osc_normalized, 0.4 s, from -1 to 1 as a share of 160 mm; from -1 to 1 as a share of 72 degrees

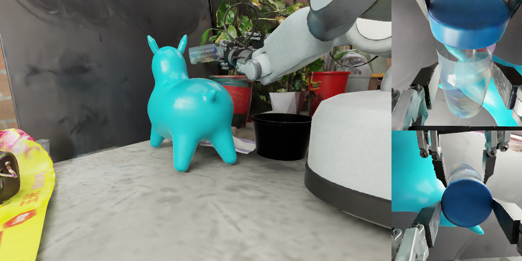R 416 11 399, 72 67 -15, -9 30 95, 58. L 454 56 390, 93 -31 21, 11 -31 -94, 53. Camera -193 794 295, 70 -69 -20, -70 -71 0

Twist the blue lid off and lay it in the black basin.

[-0.054, -0.052, -0.013, -0.023, 0.050, -0.003, 0.65, -0.005, -0.006, -0.001, -0.001, 0.013, -0.007, 0.74]
